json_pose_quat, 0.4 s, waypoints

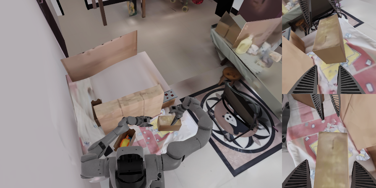R 493 -371 186, 1 34 -94, 100 -3 0, 119. L 491 -184 151, 25 -65 -72, -94 3 -35, 58. Camera -174 -43 1602, 57 -3 -82, -7 -100 -1
{"right": {"position": [0.493, -0.371, 0.186], "rotation": [0.121, -0.706, -0.687, -0.122], "gripper": 0.119}, "left": {"position": [0.491, -0.184, 0.151], "rotation": [0.127, 0.600, -0.706, 0.354], "gripper": 0.058}}

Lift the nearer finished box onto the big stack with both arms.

{"right": {"position": [0.499, -0.418, 0.187], "rotation": [0.084, -0.700, -0.690, -0.164], "gripper": 0.101}, "left": {"position": [0.493, -0.193, 0.141], "gripper": 0.060}}
